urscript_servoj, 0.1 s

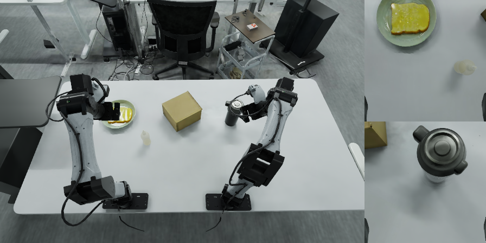R joints -27 92 94 -74 -26 -47, 338 -318 249, 45 27 -85, 43 -90 -6, 98. L joints 14 77 99 -84 5 12, 274 281 319, 47 2 -88, 2 -100 -2, 98. Camera -176 -33 984, 53 1 -85, 1 -100 -1
servoj([-0.4662, 1.6045, 1.6450, -1.2956, -0.4593, -0.8231]) # right
rq_move(0) # right
servoj([0.2411, 1.3448, 1.7301, -1.4718, 0.0924, 0.2050]) # left
rq_move(0) # left

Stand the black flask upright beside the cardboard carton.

servoj([-0.5091, 1.7701, 1.7612, -1.3204, -0.6176, -1.1358]) # right
